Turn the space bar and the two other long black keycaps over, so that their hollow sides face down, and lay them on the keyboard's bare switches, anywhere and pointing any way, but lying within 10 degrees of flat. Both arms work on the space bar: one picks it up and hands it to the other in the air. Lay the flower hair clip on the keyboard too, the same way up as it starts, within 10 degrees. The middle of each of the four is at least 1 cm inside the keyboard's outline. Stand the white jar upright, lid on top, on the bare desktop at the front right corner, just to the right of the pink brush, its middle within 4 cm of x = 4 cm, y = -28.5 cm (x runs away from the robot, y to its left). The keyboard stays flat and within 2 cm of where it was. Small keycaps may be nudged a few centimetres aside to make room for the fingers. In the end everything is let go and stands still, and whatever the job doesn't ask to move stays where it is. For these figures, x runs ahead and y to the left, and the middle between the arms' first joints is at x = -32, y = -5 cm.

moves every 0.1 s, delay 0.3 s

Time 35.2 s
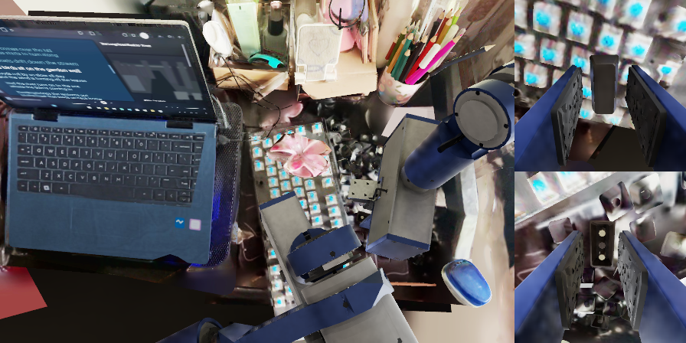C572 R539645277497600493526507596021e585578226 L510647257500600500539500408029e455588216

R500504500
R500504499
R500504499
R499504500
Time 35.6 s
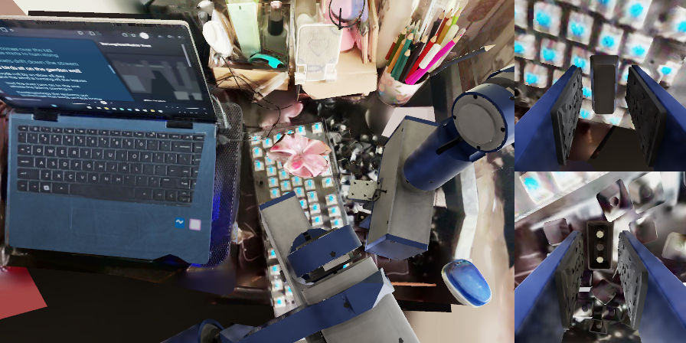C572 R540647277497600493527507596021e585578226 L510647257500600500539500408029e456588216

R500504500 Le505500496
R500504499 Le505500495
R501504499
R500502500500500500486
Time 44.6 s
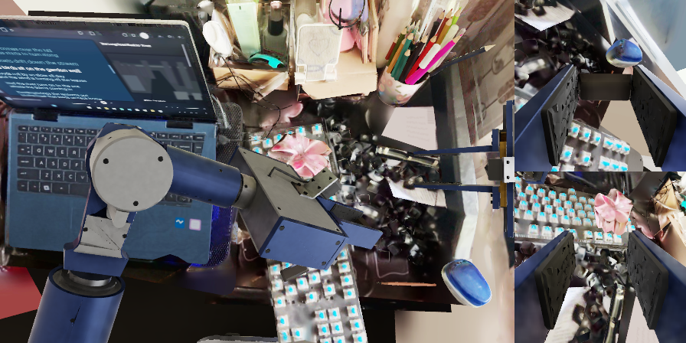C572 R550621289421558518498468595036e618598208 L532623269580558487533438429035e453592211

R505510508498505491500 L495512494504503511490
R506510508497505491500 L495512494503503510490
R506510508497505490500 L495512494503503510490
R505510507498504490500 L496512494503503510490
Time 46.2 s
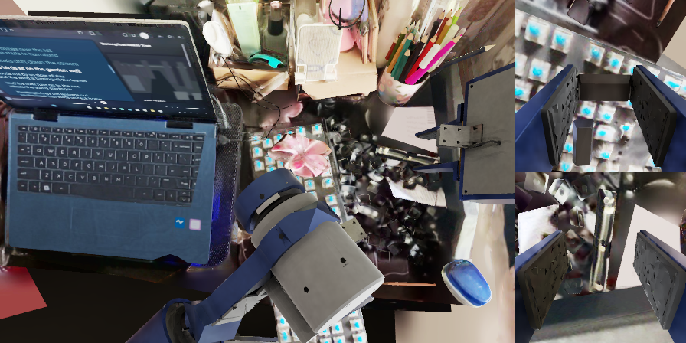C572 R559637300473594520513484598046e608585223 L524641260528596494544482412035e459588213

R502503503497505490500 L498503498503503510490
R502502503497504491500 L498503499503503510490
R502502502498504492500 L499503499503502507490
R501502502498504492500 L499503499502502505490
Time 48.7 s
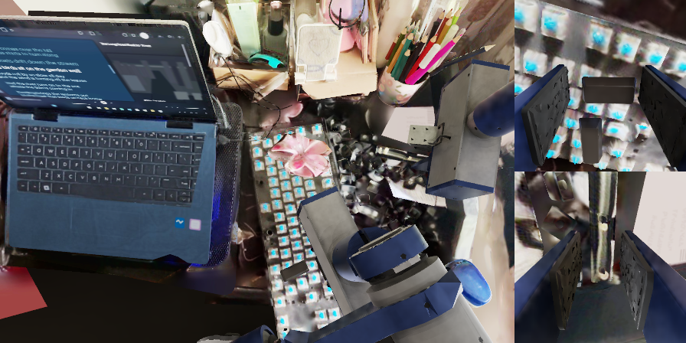C572 R562645301503599512523488597025e595575230 L523646259502600503538502408047e466581214

R500504500
R500504501
R500504501
R500500500 L500500500
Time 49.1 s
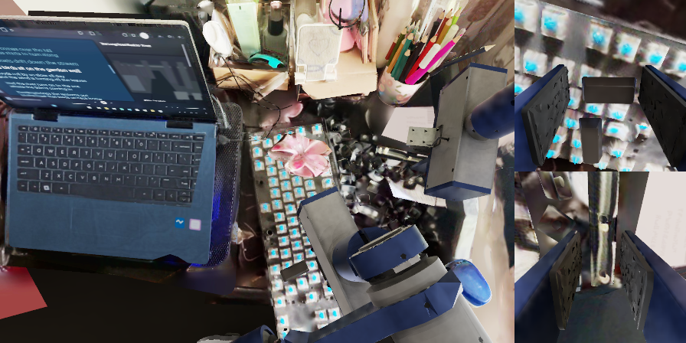C572 R563647301503599512523488597025e595576230 L523646259502600503538502408047e466581214

R500500500
R500502500
hold
hold
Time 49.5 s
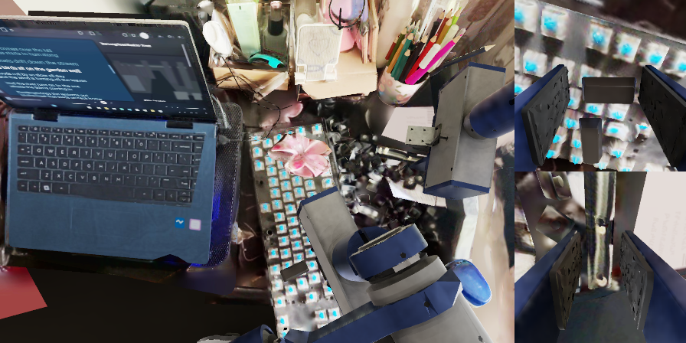C572 R562647302502599512523487597025e595576230 L523646259502600503538502408047e466581214

hold
R500499499
R500497499
R500497500
R502499500
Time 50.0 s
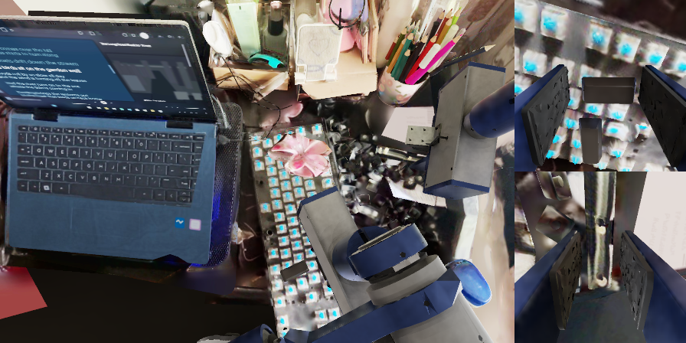C572 R562647302502599512523488597025e595575230 L523646259502600503538502408047e466580214

R503499500
R502501500
R500503500
R500504500
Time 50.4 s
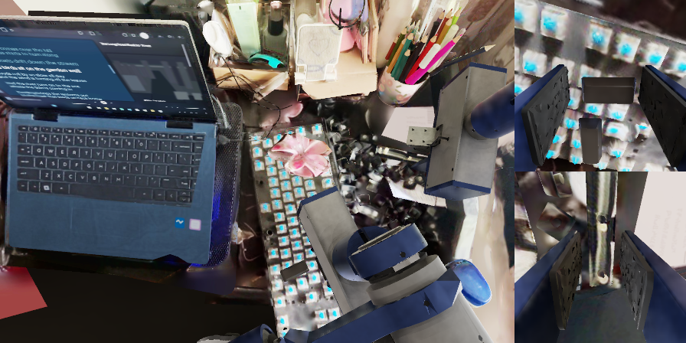C572 R563647301503599512523488597025e595576230 L523646259502600503538502408047e466580214

R500504500
R500504501
R500504501
R500503500
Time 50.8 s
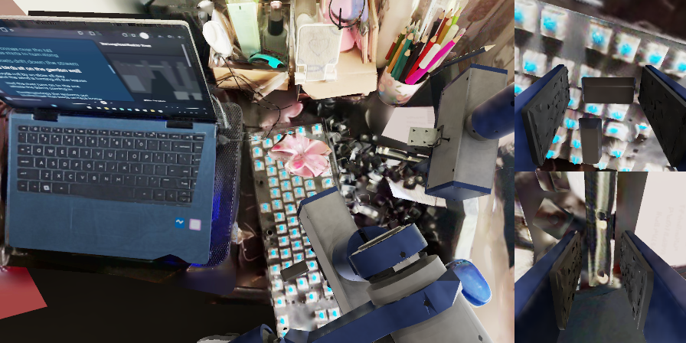C572 R563648301503599512523488596025e595576229 L523646259502600503538502408047e466580214

R500503500
R500502500500500500483
R500501501500500500483
R500500500500500500492
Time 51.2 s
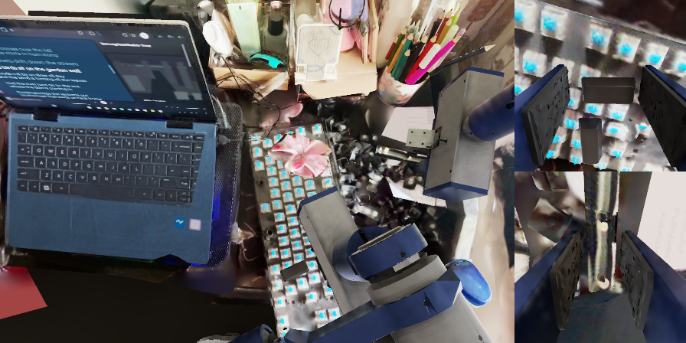C572 R563649301503599512523488597025e595576229 L523646259502600503538502408047e466580214

R500500500500500500492
R500501500500500500492
hold
hold
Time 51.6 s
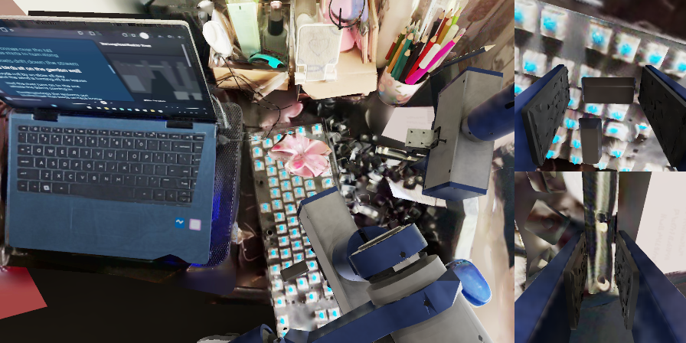C572 R563650302503599512523488596016e595576229 L523646259502600503538502408047e466580214

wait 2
R499494500 L500496500
R498489500500500500484 L500492500
R494489500 L500490500
R490491500 L499489500
R488487498500500504490 L500486503501501497500
R489483496500500508490 L500484505501501493500
R490485492500500513490 L501485507502501487500
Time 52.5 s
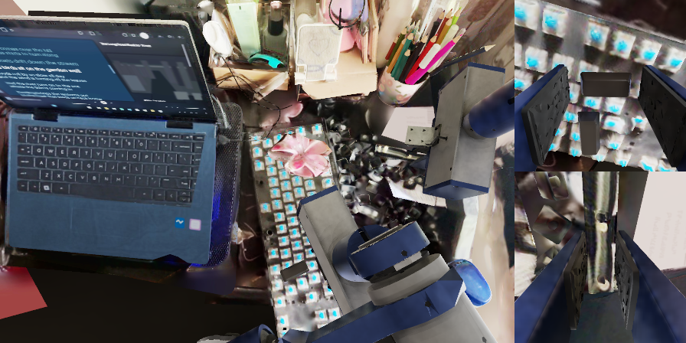C572 R562646301503599512523488597016e595576230 L522644259502600502539501408047e465581214

R489488489500500517490 L500487509502502483500
R489489489500500518490 L500487510502503482500
R489489489500500519490 L500487510502502482500
R489489488500500519490 L500486509502502482495
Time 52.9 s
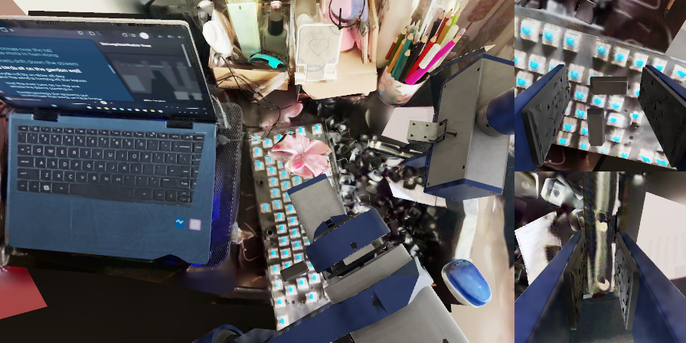C572 R556639299487598513525491596016e598579228 L524636261518598504537497407047e461585213

R489489488499500518490 L500485510502502482495
R489489488499500518490 L501486510502502482500
R488488488500500519490 L501486510502502482500
R489489488500500519490 L500486510502502482500
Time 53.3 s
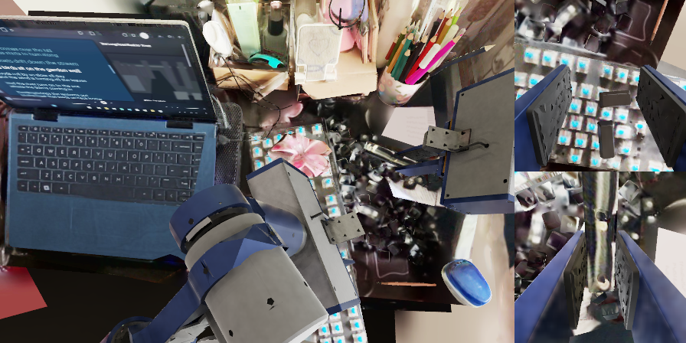C572 R550634295460591514526497596016e605588221 L524630265545589504531489406043e452593211

R489489488500500519490 L500486510502502482500
R488488488500501519490 L500485510502502482495
R488488488500501519490 L500485510502502482495
R488488488500500519490 L500485509502502482500
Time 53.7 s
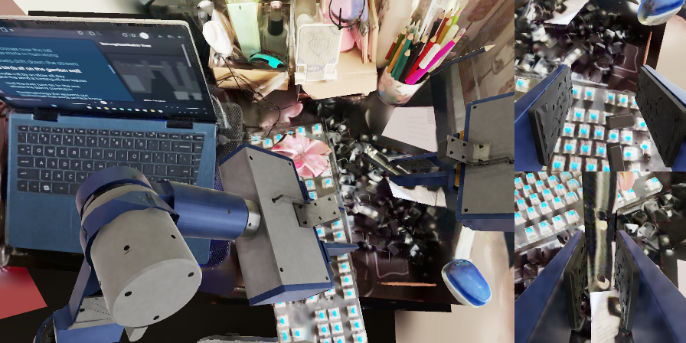C572 R545629289436575514525504597016e607595213 L525624269568573504523483404043e446598208

R488488489499500519490 L500485509502502482500
R489488489499500519490 L501485510501502482500
R489487488500500519490 L501485510501502482500
R489488489500500519490 L501484509502502481495
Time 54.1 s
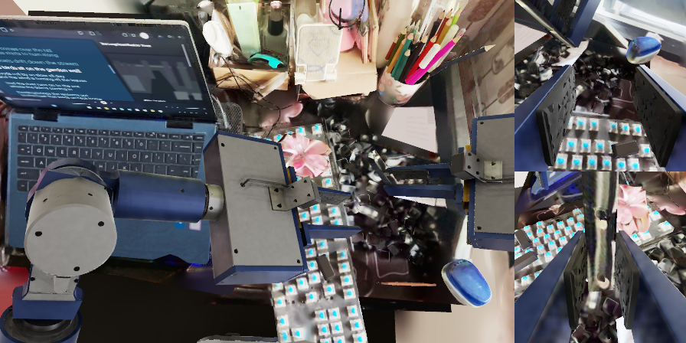C572 R540623285417554515524510597016e606602205 L526617273586551502514480403038e442601207

R489488489500500519490 L502485508502502481495
R490489490499500519490 L505487505502503482500
R491491492499500519490 L508488502502503482500
R494494495500500513490 L506492501501501487500
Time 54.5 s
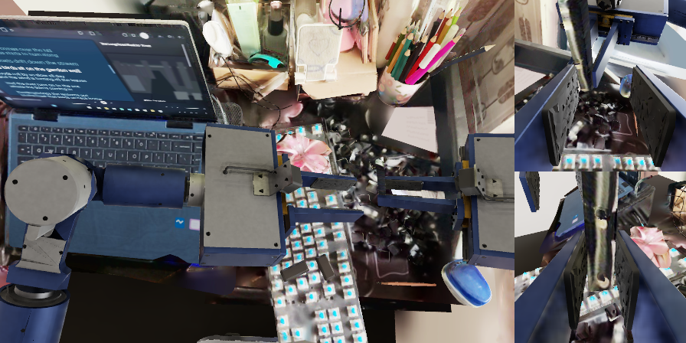C572 R536618281406531515520515597016e602606199 L526611276596528500506479402035e440601207

R497496497500500508490 L504496501500501493500
R499498498500500504490 L502499500500501497500
hold
hold
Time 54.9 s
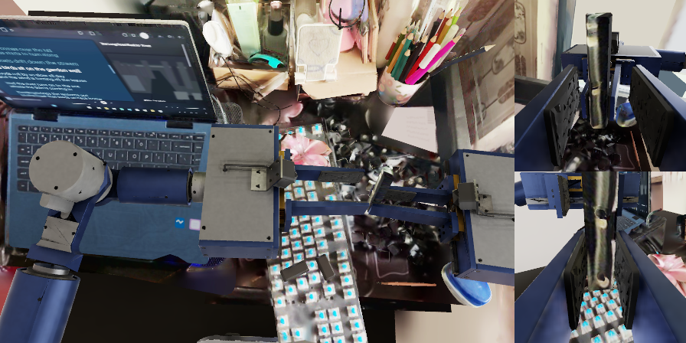C572 R532615277401506515516519597016e597608196 L528607278600503497498480402034e439599210

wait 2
L502499501
L504498502
L505498501
L504498501
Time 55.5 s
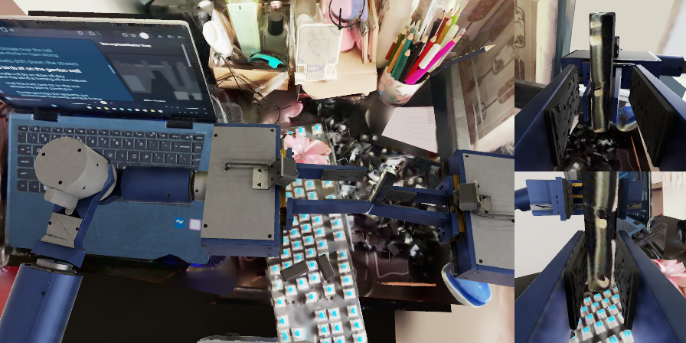C572 R532614277401503515515519597016e597608196 L529606278600500496496480402034e440598211

L504498501
L504499501
L504499500
L504500500
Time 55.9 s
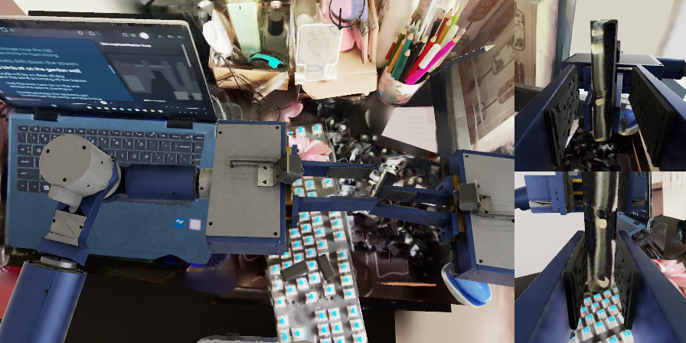C572 R532614277401503515515519597016e597608196 L531605279600500496497480402034e440597212

L504500500
L504500500
L504500500
L504500500
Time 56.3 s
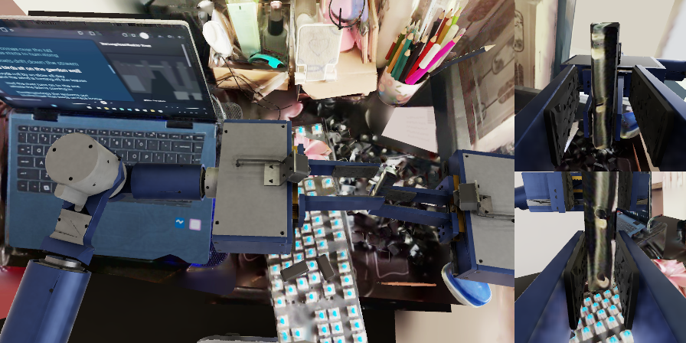C572 R532614277401503515515519597016e597608196 L532605279600500496497480402034e441597212

L504500500
L504500500
L503501500501500500474
L501501500501499500474
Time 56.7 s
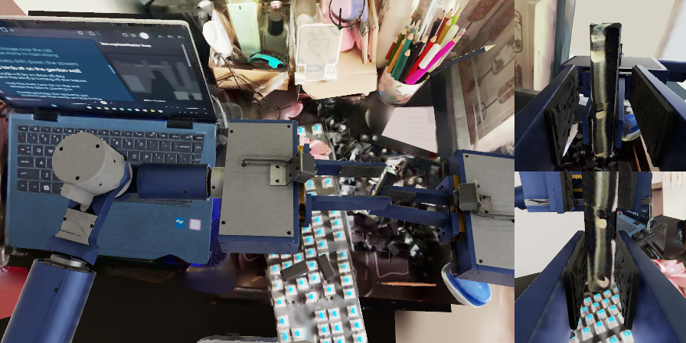C572 R532614277401503515515519597016e597608196 L534605279600500496497480402034e442597212

L500500500500499500491
L500500500500500500491
L500500500500500500491
hold
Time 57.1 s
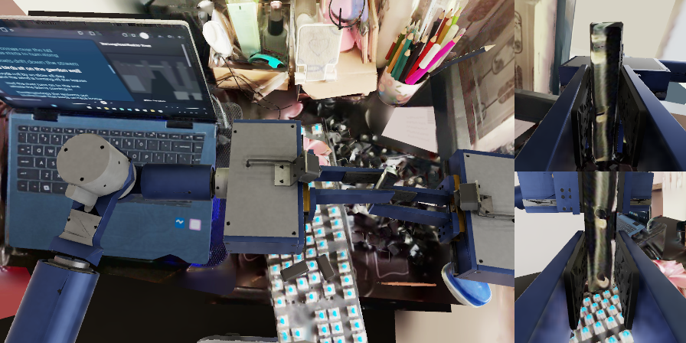C572 R532614277401503515516519597016e597608196 L535605279600500497497480402017e443596212

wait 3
R500500500500500500515
R500500500500500500515
R500500500500500500508
hold
hold
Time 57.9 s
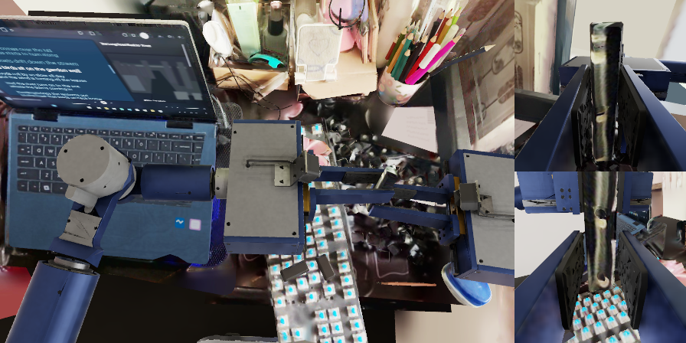C572 R532614277401503515516519597026e597608196 L535605279600500497497480402017e443597212

hold
R504500500 L496502500500500503490
R508500500 L492505500499499506490
R510499500 L493509499498498509490
R510499500 L494512499498497511490
R509498501 L494513498499497511490
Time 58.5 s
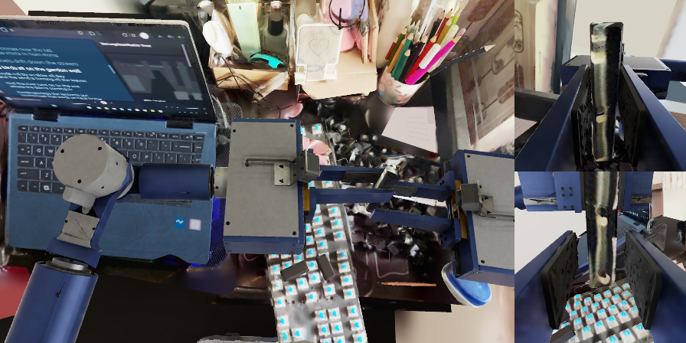C572 R533614277401502515515519597030e597608196 L535605279600502498498480402017e443597211

R509498501 L494514498498498511490
R508498500 L494515498498498512490
R508498500 L494514498498497512490
R508498500 L495513497498497511490
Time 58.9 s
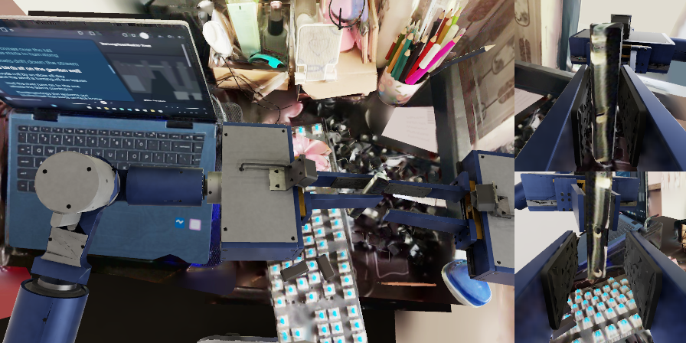C572 R537614277401503515515519597030e599608196 L532610278598518501505478403017e442600208

R508498500 L495513498498497511490
R508498500500500500505 L494514498498497512490
R507498500500500500505 L494514498498498512490
R506498500 L495513498498498511490
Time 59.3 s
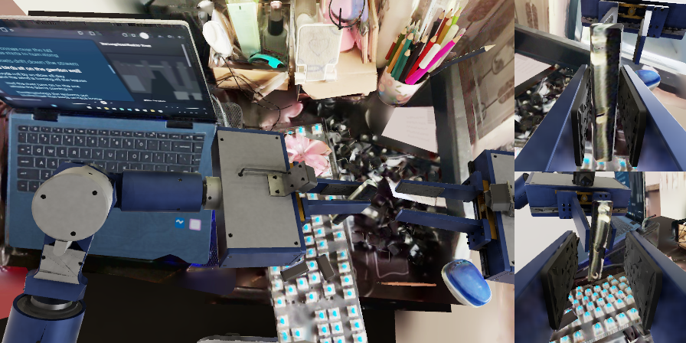C572 R540613276401502515515520597030e601608196 L529616278593536505514477404017e442601206

R506498500 L494513498498497511490
R506498500 L494513498498497512490
R506499500 L494513498498498512490
R505499500 L495512498498498511490
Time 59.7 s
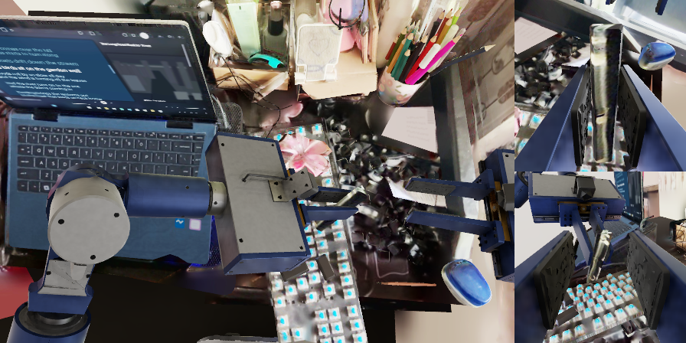C572 R543612276401502515515520597034e602608196 L526622277585552507522477405017e443601205

R505498500 L495513498498497511490
R504499500 L494513498498497512490
R504499501 L494512498498497512490
R504499500500500500505 L494512499498498512490
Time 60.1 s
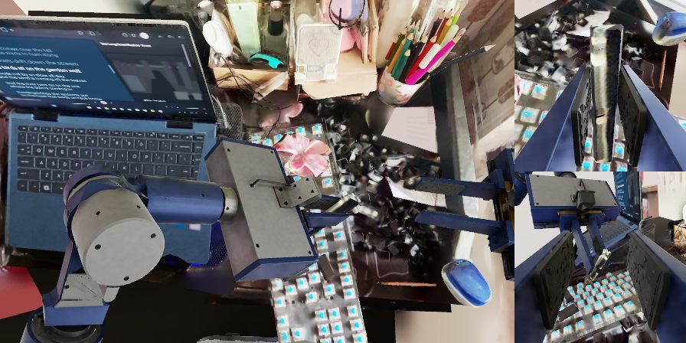C572 R545611276401502515515520597034e604607196 L524628276574567508530479407017e445600206

R504499500500500500506 L494512498498498512490
R503499500 L495510499498497511490
R503499500 L495510499498497511490
R503499500 L496508499498498511490
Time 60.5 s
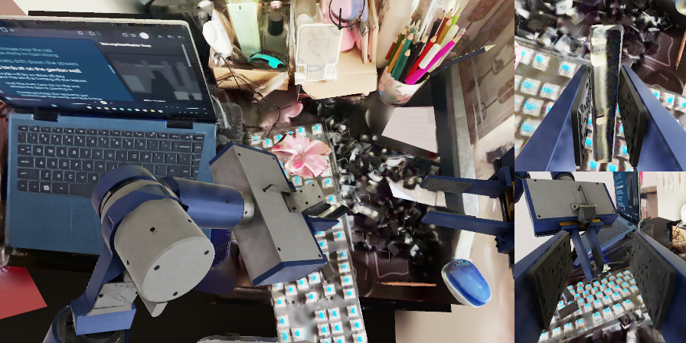C572 R547611276401502515515519597039e605607197 L521634275560579509537482409017e447598208

R503499500 L496507499498498511490
R503499500 L496507499499497511490
R503499500 L497506499499497511490
R503500500 L497505499498498511490
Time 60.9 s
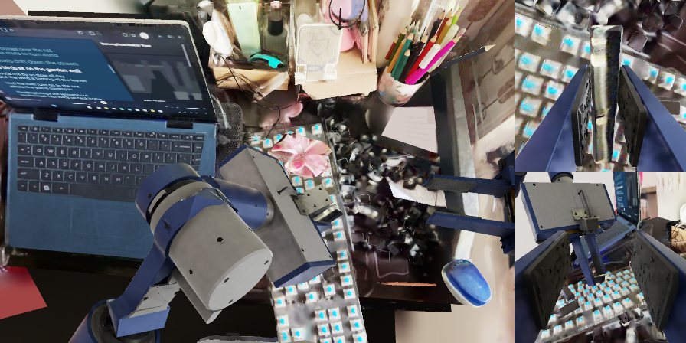C572 R548610276401502515515520597040e605607197 L519638274545589508543486411017e451595210

R503500500 L497505500498498511490
R503499500500500500505 L497504500498497511490
R502499500500500500505 L497503500498497512490
R502499500 L498503500498498511490
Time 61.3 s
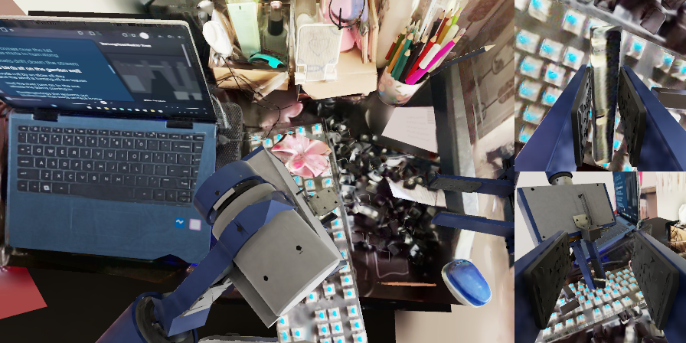C572 R549610276401503515515520597040e606607197 L518641273531595508548491413017e454591213

R503499500 L499502500498498510490
R503499500 L499502500499498508490
R503500500 L499502501500499506490
R503500500 L499503500
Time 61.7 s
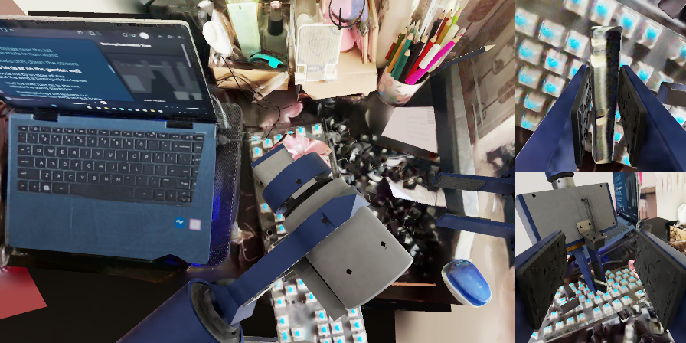C572 R551610276401502515515520597045e607607197 L516643273511599505553498415017e460582217

R503499500 L501503500
R503499500500500500505 L500504500
R502499501500500500505 L500504501
R502499501 L500504500
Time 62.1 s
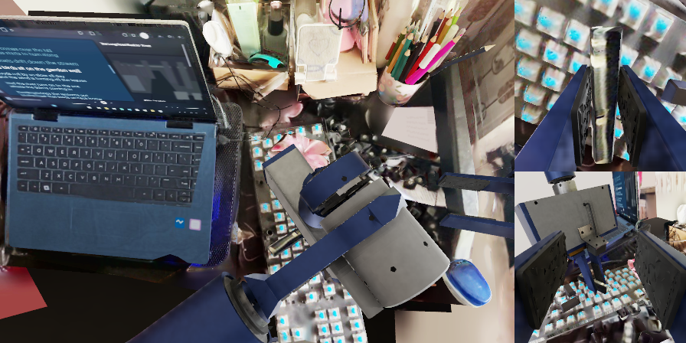C572 R552610276401503515515520597045e607607197 L516645273504600505554502416017e463577219

L500504500
L500504500
L500503500
hold
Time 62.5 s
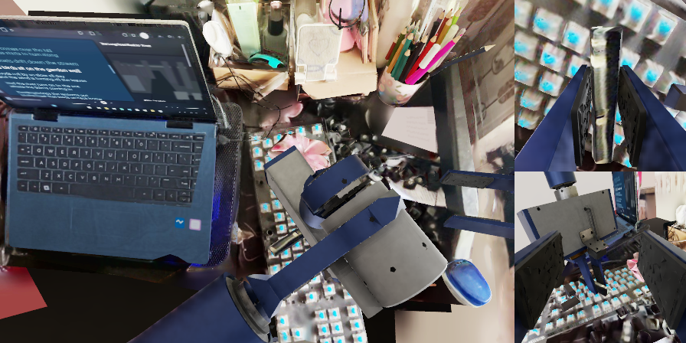C572 R553609276401503515515520597049e608607197 L516646273504600505554502416017e463577219

hold
hold
hold
L500500500500500499514
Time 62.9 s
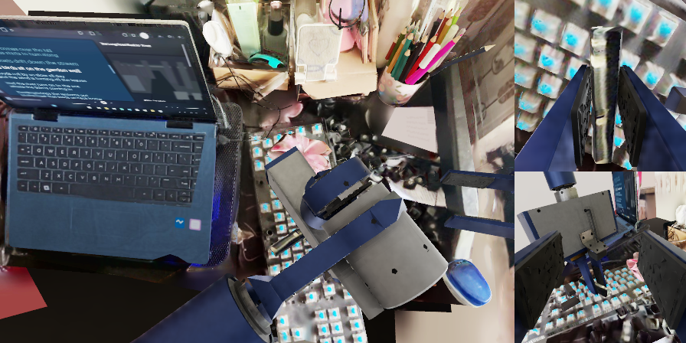C572 R553609276401503515515520597049e608607197 L516646273504600505554502416017e464577219

L500500500500500499514
L501501500499500500507
hold
hold
hold
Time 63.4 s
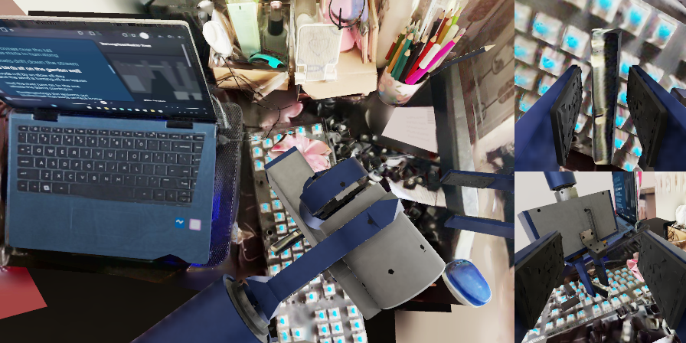C572 R553609276401503515515519597049e608607197 L516646273504600505554502416030e463578219

L499488499
L498476498
L493469493500500500508
L489467488501500500508
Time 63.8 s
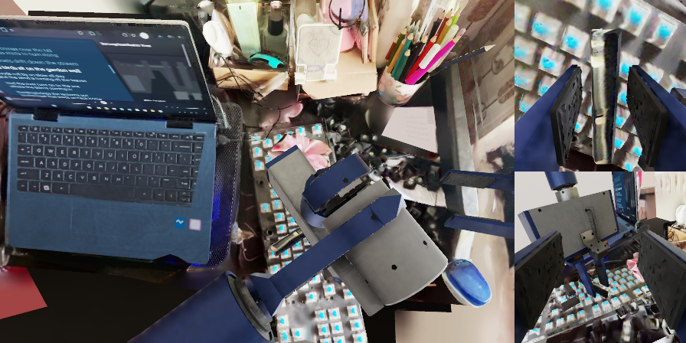C572 R553609276401503515515519597049e608607197 L516646273504600505554502416030e464577219

L488471487500500500508
L487475488500499500507
L492485493
L497495497
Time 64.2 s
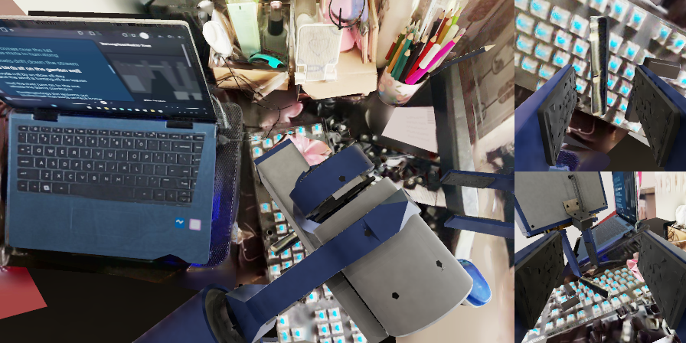C572 R553609276401503515515519597049e608607197 L513632270505600505554501416039e463579218

L499499499
hold
hold
hold
